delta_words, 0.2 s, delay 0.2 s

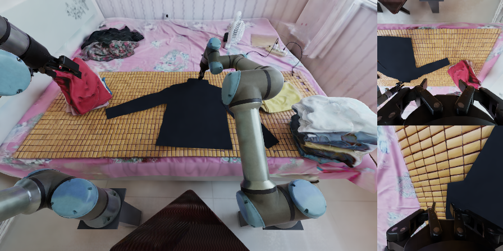R 84 723 998, -20 93 31, -19 27 -94, 44. L -440 344 480, 1 88 47, -100 0 1, 88. Camera 759, 0 81 59, 100 0 0

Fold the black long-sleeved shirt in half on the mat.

R left 3 down 3 near 2 close 1
